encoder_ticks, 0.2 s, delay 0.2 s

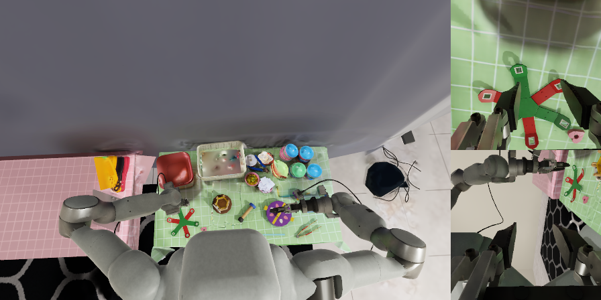R joints -47 22 -36 75 81 -34 -79, 237 -201 281, -8 99 -14, 7 -13 -99, 46. L joints 2 -41 87 -98 -136 2 -45, 309 228 72, 4 -1 -100, 25 -97 2, 45. Camera 69 -4 1486, 36 0 -93, -4 -100 -1
1515,2299,1634,2901,2975,1661,1154,46,2068,1580,3041,934,503,2070,1540,45

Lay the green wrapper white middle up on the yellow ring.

1521,2297,1624,2901,2980,1663,1154,45,2068,1594,3035,952,474,2084,1542,45
